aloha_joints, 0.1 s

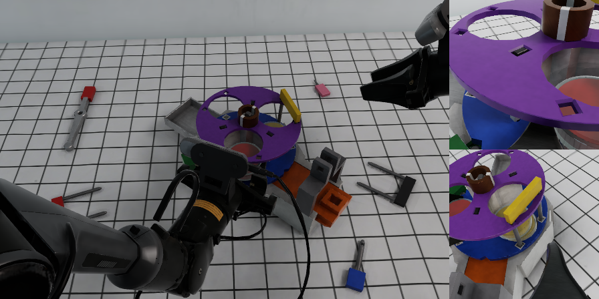R joints -6 108 -80 65 59 -89, 454 -162 189, 37 76 -53, 82 -53 -20, 43. L joints -44 113 -43 -25 -50 12, 395 26 91, 87 -40 -28, -42 -91 -1, 56. Camera 17 48 581, 64 1 -77, -1 -100 -2
[-0.774, 1.974, -0.748, -0.442, -0.864, 0.218, 0.56, -0.105, 1.885, -1.397, 1.131, 1.035, -1.549, 0.43]

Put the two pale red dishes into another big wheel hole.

[-0.760, 1.983, -0.770, -0.443, -0.839, 0.238, 0.15, -0.105, 1.885, -1.397, 1.131, 1.035, -1.549, 0.43]
